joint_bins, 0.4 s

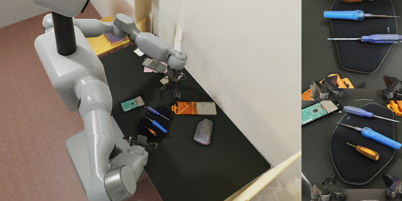R joints -1 -20 -100 127 36 3 -4, 176 -279 68, 39 44 -81, 76 -65 0, 89. L joints -7 -86 62 -60 3 -13 74, 420 -129 73, -29 -22 -93, -41 91 -9, 89. Camera -59 -719 1286, 27 45 -85, 86 -52 0

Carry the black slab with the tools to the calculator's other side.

130 149 116 117 132 133 145 255 135 124 132 134 133 126 120 255
